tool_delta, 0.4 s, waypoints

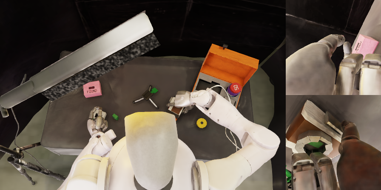R 198 1236 378, 2 100 3, 90 -1 -43, 79, tips -49 -59 200, -48 -154 197, -18 -80 97, 2 -80 89, 20 -86 80. L -239 1146 350, 33 -10 94, -56 78 28, 5, tips -34 94 191, -33 107 191, -16 78 99, 5 79 94, 23 83 83. Camera 1272, -1 94 34, 100 1 0

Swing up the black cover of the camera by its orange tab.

R481444440507503513488t500501500i500500500 L508510509499502502499i500500500m500500500r500500500
